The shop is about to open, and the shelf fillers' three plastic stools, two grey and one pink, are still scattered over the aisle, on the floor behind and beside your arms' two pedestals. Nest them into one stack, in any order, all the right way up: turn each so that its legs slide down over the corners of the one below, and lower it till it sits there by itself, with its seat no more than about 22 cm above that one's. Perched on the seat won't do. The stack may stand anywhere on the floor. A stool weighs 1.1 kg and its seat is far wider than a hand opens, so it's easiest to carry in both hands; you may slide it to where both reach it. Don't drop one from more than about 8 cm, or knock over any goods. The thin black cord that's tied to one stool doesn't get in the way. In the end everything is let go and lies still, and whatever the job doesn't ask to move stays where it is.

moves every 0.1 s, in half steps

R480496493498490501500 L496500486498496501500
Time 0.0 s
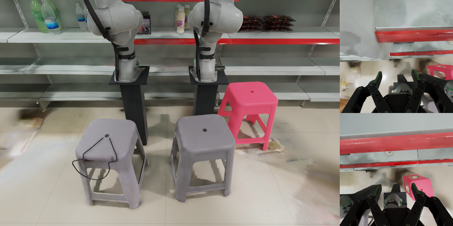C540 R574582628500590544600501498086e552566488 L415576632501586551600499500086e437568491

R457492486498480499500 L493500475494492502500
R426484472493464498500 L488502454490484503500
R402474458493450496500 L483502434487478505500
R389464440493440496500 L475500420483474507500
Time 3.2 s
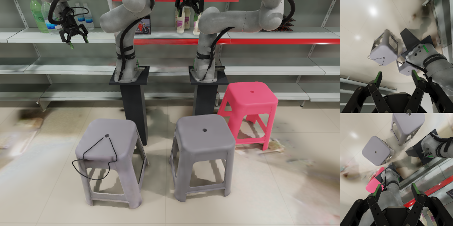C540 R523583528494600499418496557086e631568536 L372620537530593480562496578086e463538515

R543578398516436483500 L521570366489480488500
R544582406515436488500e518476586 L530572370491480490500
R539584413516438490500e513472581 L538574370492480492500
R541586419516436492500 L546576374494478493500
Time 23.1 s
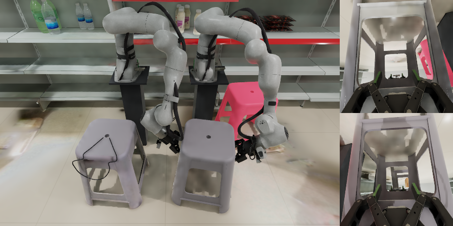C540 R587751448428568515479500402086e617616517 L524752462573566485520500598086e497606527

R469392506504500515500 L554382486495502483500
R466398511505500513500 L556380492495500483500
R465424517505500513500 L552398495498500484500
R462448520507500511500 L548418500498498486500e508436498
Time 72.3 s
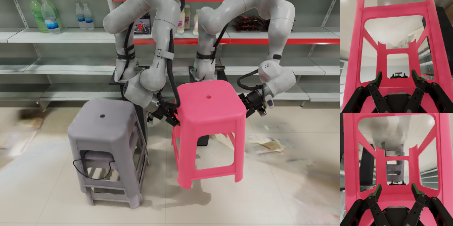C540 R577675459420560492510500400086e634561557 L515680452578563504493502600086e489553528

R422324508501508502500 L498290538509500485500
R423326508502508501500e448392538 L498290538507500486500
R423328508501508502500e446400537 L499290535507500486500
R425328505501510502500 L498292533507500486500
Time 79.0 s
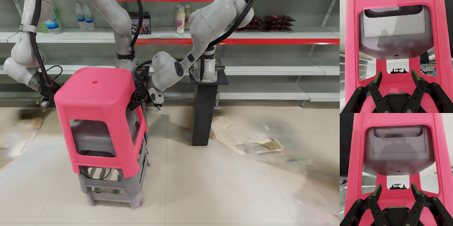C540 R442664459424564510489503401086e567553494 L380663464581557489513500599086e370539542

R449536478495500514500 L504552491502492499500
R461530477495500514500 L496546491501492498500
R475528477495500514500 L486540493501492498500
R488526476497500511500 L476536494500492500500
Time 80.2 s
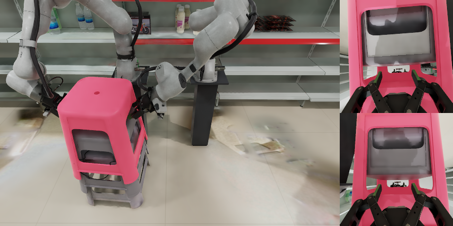C540 R444675458422561510489503401086e570564490 L376676463582556489513500599086e363550539

R489504482494502508500 L475488507501492502500
R492504484496500507500 L479490506501494502500
R492504486 L486494504
R496502491e499510496 L494498502
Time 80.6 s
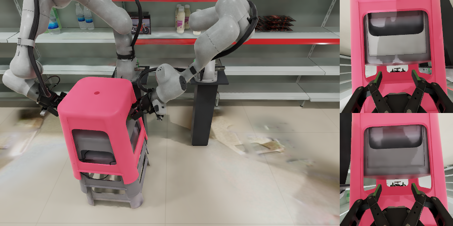C540 R443676456420559510489501401086e572567489 L373675463582557491511500599086e363550538

R497500495
hold
R498496501
hold
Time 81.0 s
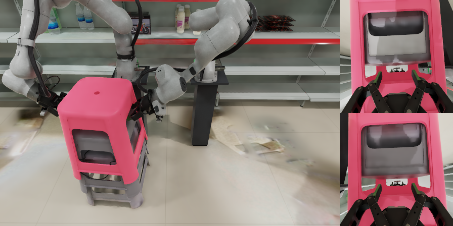C540 R443676456419558509489501401086e572568489 L373675463582557492510500599086e364550538

hold
hold
hold
hold
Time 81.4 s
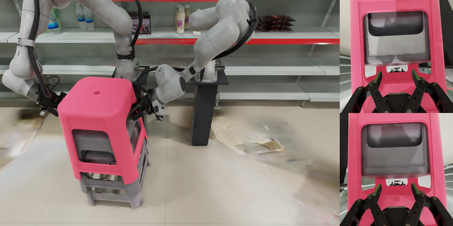C540 R442675456419558509490501401086e572568489 L373675463582557492510500599086e364550538

R504500501
R504502501
R506502500
R504504501
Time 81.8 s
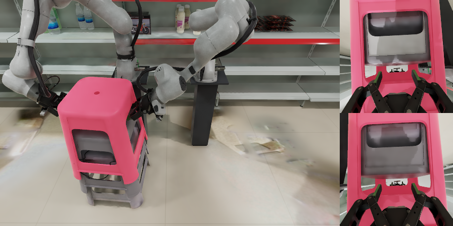C540 R443675456419558509489500401086e571567489 L373675463582557492510500599086e364550538

R505504503
R503504503
R503502503
hold
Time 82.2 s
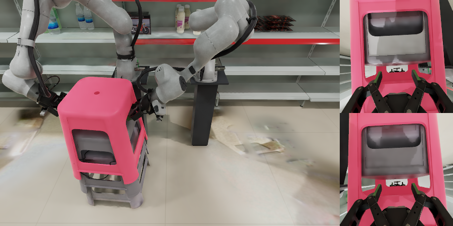C540 R443676456420559509489500401086e571566489 L373675463582557492510500599086e364550538

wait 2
R532498502499500490500 L472498505502500514500
R562496500498500478500 L444496508503500528500
R579462500498500469500 L426464511503500536500
R585426500499500465500 L423426512504500540500
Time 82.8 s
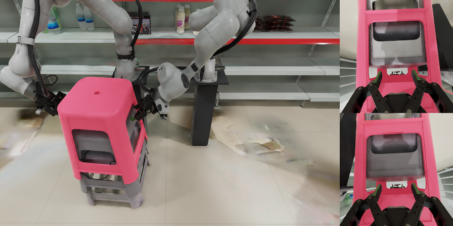C540 R450675455424564508489500401086e569558492 L367675464577564492510501599086e365547539

R577382502499500463500 L429380512506500540500
R576356505498500459500 L438352516506500540500
R574344507497500457500 L447336520508500537500
R577342511495500456500 L457330526507500533500
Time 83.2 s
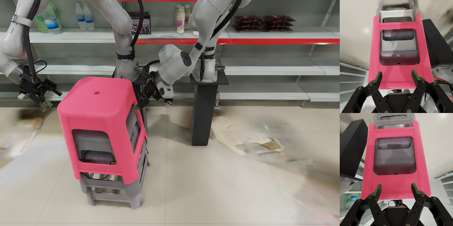C540 R457654453434575509488501401086e563533508 L355655463564576492510502599086e375534542

R573366512496498460500 L468352527508500529500
R570392513497496466500 L476376527506500523500
R559432513499496473500 L488414526507500517500
R551462512501498479500 L493444522505500511500
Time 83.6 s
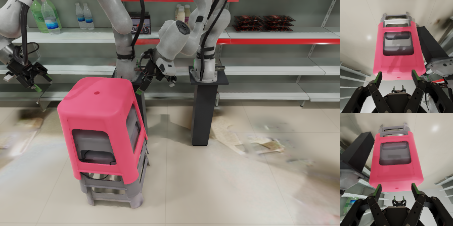C540 R463634453445583506488499401086e555517529 L350637464555583493510502599086e385524545

R537492509503498487500 L501472518506500507500
R529510507504498491500 L504486515
R522518505505498495500 L506494515
R518520504 L505494513
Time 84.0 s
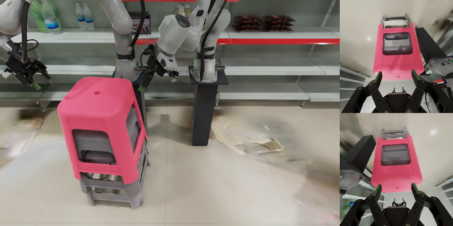C540 R465632454448585505489499401086e553514534 L350635465554584494510501599086e387523546

R518520504 L505494513
R515518502 L505492511
R511516501 L504492509
R504510501 L504492507
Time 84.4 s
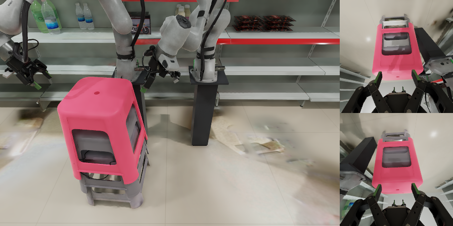C540 R468634454450586506489500401086e553514534 L350635466553584495510500599086e387523546

R498506501 L503494505
R494504500 L502496501
R494502500
R493498498
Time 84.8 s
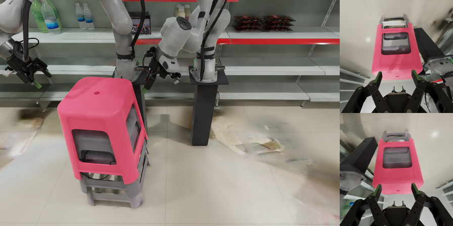C540 R468635455450586507489502401086e554515533 L350634466553585495510499599086e388522547

R493496498
R495496495
R497496495
R497496495
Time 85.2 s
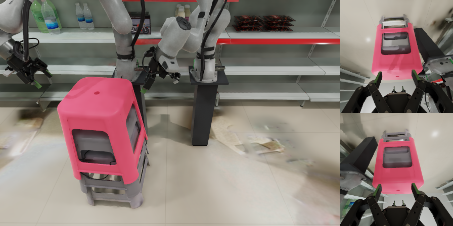C540 R467635455449586507489502401086e554515533 L350634466553585495510499599086e388522547

R498498494
hold
hold
hold
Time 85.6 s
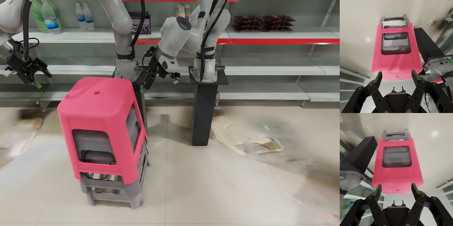C540 R467634454449586507489501401086e554515532 L350634466553585495510499599086e388522547

hold
hold
hold
hold
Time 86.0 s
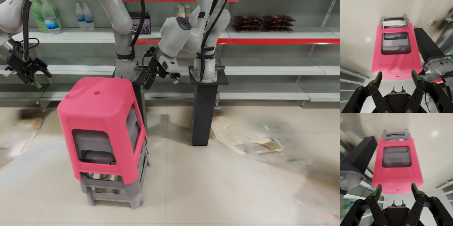C540 R467634454449586507489501401086e554515532 L350634466553585495510499599086e388522547

hold
hold
hold
hold
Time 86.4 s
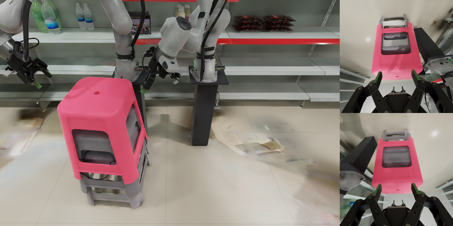C540 R467634454449586507489501401086e554515532 L350634466553585495510499599086e388522547

hold
hold
hold
hold
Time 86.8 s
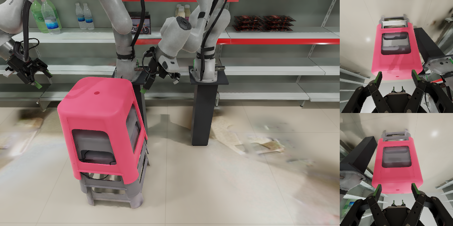C540 R467634454449586507489501401086e554515532 L351634466553585495510499599086e388522547

done
